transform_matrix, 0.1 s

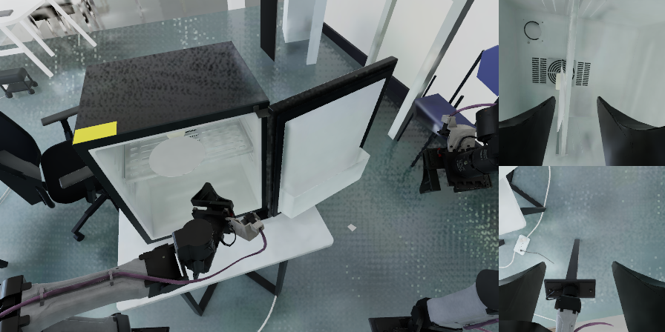R 277 -449 300, 47 1 -88, 0 -100 -1, 87. L 283 141 306, 96 -27 -8, -13 -16 -98, 53. Camera -112 43 861, 66 0 -75, -3 -100 -3
right matrix: 0.882 -0.002 0.471 0.277 -0.005 -1.000 0.005 -0.449 0.471 -0.007 -0.882 0.300; gripper: 0.087
left matrix: -0.254 -0.125 0.959 0.283 -0.949 -0.157 -0.272 0.141 0.185 -0.980 -0.079 0.306; gripper: 0.053

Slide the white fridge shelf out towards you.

left matrix: -0.160 -0.003 0.987 0.323 -0.987 0.015 -0.160 0.141 -0.015 -1.000 -0.005 0.305; gripper: 0.050
